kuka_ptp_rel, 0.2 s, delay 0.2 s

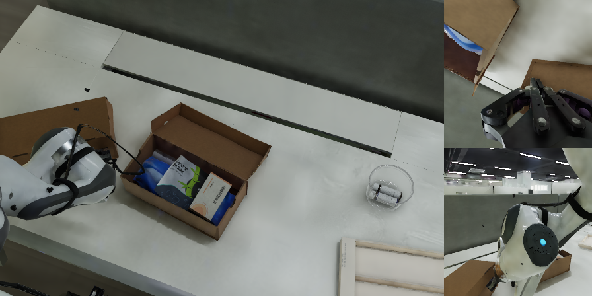R joints 90 54 -54 -116 -88 182 123, 514 371 73, 71 -5 -70, -29 89 -35, 0. Camera -11 -160 1253, 47 17 -86, 34 -94 0

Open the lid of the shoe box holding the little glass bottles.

PTP_REL {A1 -0.40, A2 -2.19, A3 0.39, A4 -0.91, A5 1.22, A6 -1.04, A7 -2.85}
GRIP(0.3)
